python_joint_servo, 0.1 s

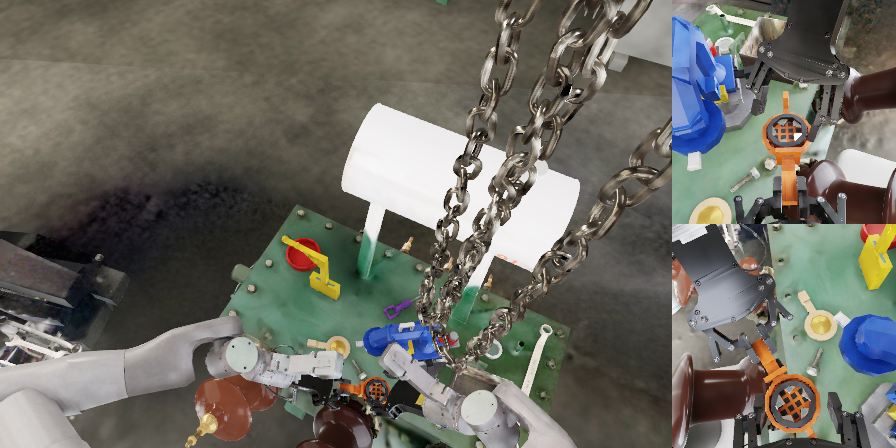R joints 87 42 -111 -104 71 22 19, 377 7 126, 7 68 -73, 99 -16 -6, 60. L joints -41 69 67 -120 -50 26 -20, 350 80 114, 28 -72 -63, -93 -35 -2, 14. Camera 149 0 1107, 47 22 -86, 43 -90 0
right.servo_j([1.521, 0.740, -1.946, -1.811, 1.234, 0.386, 0.328])
right.gripper.move(0.060)
left.servo_j([-0.713, 1.198, 1.168, -2.098, -0.867, 0.453, -0.357])
left.gripper.move(0.014)

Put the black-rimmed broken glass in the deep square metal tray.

right.servo_j([1.505, 0.724, -1.951, -1.796, 1.230, 0.376, 0.317])
right.gripper.move(0.062)
left.gripper.move(0.000)
